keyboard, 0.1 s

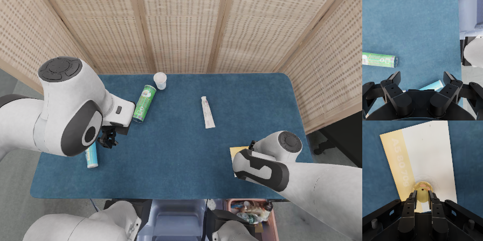R 320 821 118, 0 100 0, -16 0 -99, 22. L -218 568 175, -3 100 -4, -18 -4 -98, 85. Camera 877, 0 94 35, 100 0 0

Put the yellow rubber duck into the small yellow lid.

R> f3 x22
